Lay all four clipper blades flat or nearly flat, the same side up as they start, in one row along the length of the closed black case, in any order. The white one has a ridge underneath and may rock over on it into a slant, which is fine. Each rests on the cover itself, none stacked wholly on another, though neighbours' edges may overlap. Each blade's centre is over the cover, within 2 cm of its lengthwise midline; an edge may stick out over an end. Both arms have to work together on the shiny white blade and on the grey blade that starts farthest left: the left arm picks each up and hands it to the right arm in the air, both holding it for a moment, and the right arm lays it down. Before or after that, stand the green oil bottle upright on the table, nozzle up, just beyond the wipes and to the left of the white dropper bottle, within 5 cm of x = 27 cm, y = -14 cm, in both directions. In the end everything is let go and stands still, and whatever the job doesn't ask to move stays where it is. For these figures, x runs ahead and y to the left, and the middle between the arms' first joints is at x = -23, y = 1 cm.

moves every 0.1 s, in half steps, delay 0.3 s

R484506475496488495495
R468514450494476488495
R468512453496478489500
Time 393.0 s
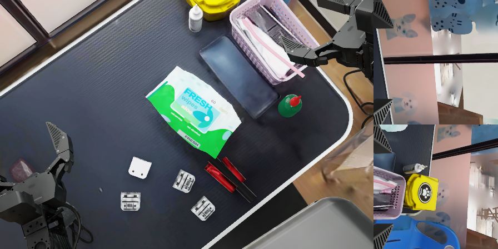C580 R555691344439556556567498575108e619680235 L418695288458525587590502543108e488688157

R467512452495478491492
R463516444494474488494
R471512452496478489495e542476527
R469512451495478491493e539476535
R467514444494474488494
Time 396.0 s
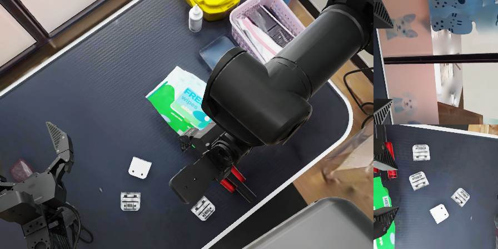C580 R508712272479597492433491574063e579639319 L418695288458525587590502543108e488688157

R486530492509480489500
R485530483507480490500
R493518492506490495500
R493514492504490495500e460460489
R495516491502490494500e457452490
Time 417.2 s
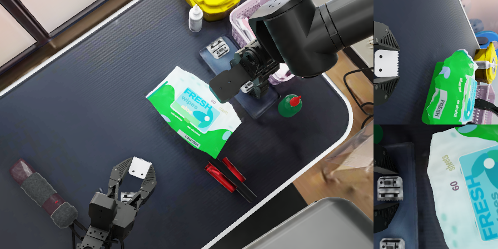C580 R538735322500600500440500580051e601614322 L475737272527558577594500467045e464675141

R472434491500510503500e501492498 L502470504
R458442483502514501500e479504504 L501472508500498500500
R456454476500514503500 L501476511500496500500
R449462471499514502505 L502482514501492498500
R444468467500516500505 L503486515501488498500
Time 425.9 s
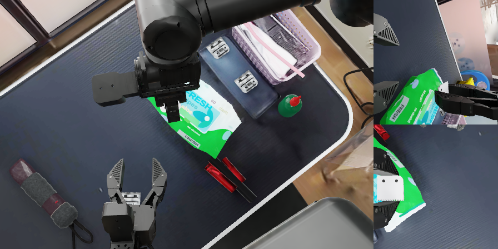C580 R495709304500600500480500598043e560615319 L476714272497557582600500504061e481673133

R554510539500478500500e564462512 L489526471
R553510543503478500500 L492526471498502499500
R549520538503482500500 L491526473
R550530536500484500500 L489526471
R550532533500488500500 L491526473
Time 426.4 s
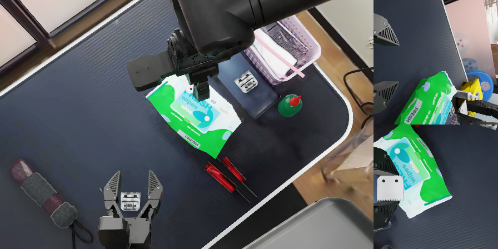C580 R508710315500600499463500593043e575611322 L473720266498557582600500502061e479667128

R549536535501488498500 L489526471500502500500
R546538533501486498500 L489524471
R545536530501488498500 L489526471
R528522516498494499500 L495516481
R522516514498494499500 L494512485
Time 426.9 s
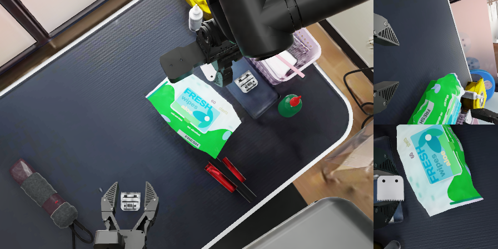C580 R518717323499600500451500587043e586609323 L472724260499556583600500501061e479663125

R518516519502492501500 L495510486
R524518518500494500500 L495512486
R519514512 L497510488497502500500
R513510515502496501500 L496508489
R510508513 L496506492
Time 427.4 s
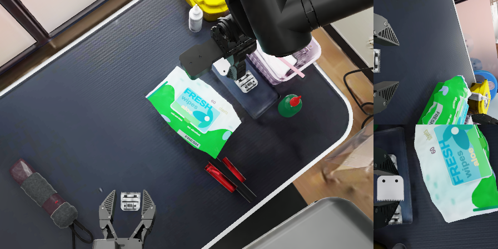C580 R525723329500600500444500583043e593610323 L470728256499557582600500501061e480660123

R511506509500498500500 L498506493
R510506507500498500500 L498506493
R508506509500496500500 L497506490
R508506509 L497506490
R504502508 L499504494
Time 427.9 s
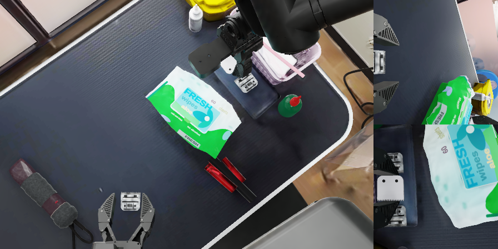C580 R529727331500600500441500581043e596610322 L469730254500557582600500500061e479660122

R502500504
hold
hold
hold
R500512503 L500524497
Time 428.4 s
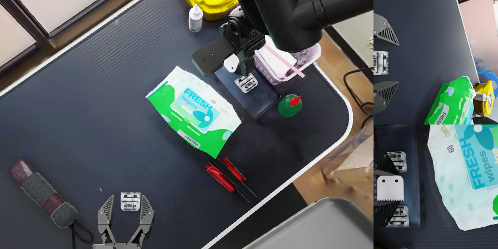C580 R530728332500600499440500580043e596611322 L469731253500558582600500500061e479659122

R499526502 L498548499
R501536498 L500542500500500500494
R501538496 L502520501501500498494
R502524497501500498514 L502506504501500498489
R502510497501500498508 L500504503500500500489
R500502497498498499506 L500504500500500500489
R499502494 L501504498498500499489
